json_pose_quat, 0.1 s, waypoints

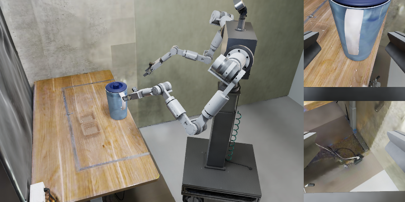R 744 -439 113, 73 1 -68, 1 -100 0, 74. L 724 201 279, 65 -54 -54, -65 -76 -1, 74. Base. Camera 291 1681 1288, 15 -81 -56, -98 -18 0
{"right": {"position": [0.744, -0.439, 0.113], "rotation": [0.005, -0.916, -0.006, -0.400], "gripper": 0.074}, "left": {"position": [0.724, 0.201, 0.279], "rotation": [0.161, 0.822, -0.304, 0.454], "gripper": 0.074}, "base": [0.000, 0.000, 0.000]}

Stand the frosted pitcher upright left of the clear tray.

{"right": {"position": [0.744, -0.438, 0.113], "rotation": [0.004, -0.916, -0.005, -0.400]}, "left": {"position": [0.724, 0.201, 0.280], "rotation": [0.161, 0.824, -0.298, 0.454]}, "base": [0.005, 0.007, -0.017]}
